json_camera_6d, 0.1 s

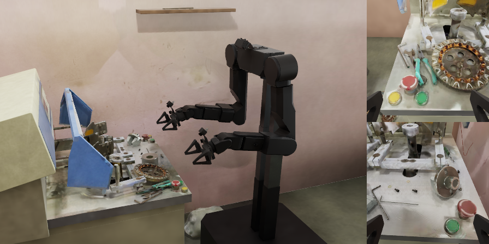R -120 18 2053, -87 45 -19, -37 -34 87, 99. L 34 155 1656, -89 43 -17, -33 -34 88, 99. Camera 834, 0 -94 -34
{"right": {"position": [-0.120, 0.018, 2.053], "rotation": [-0.329, -0.824, -0.461, -0.366, -0.338, 0.867], "gripper": 0.099}, "left": {"position": [0.034, 0.155, 1.656], "rotation": [-0.317, -0.838, -0.443, -0.334, -0.339, 0.880], "gripper": 0.099}}

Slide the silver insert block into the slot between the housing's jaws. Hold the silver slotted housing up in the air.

{"right": {"position": [-0.125, 0.019, 2.054], "rotation": [-0.347, -0.804, -0.483, -0.396, -0.341, 0.853], "gripper": 0.095}, "left": {"position": [0.028, 0.155, 1.666], "rotation": [-0.337, -0.834, -0.438, -0.320, -0.336, 0.886], "gripper": 0.094}}
